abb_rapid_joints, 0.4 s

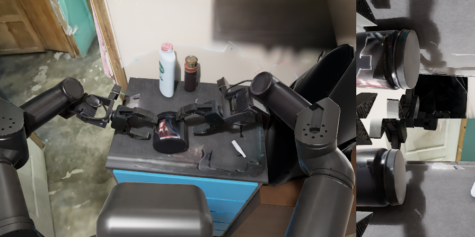R joints -97 -26 116 -52 -150 64 18, 508 -11 88, -8 82 -56, 5 -56 -83, 102. L joints 92 141 74 -55 138 67 -30, 485 78 80, -4 -93 -37, 4 -38 93, 103. Camera 0 -48 867, 57 5 -82, 10 -100 0
T_ROB_R: MoveAbsJ [-97.4,-26.5,116.4,-51.8,-149.6,64.2,18.0], vmax, fine, tool0;
T_ROB_R: g_MoveTo 102.4;
T_ROB_L: MoveAbsJ [91.9,140.6,73.8,-55.0,137.9,67.5,-29.6], vmax, fine, tool0;
T_ROB_L: g_MoveTo 103.0;

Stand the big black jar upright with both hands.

T_ROB_R: MoveAbsJ [-97.0,-25.9,116.4,-52.1,-150.0,63.5,17.6], vmax, fine, tool0;
T_ROB_R: g_MoveTo 102.8;
T_ROB_L: MoveAbsJ [92.2,140.6,73.9,-55.4,138.4,66.8,-29.2], vmax, fine, tool0;
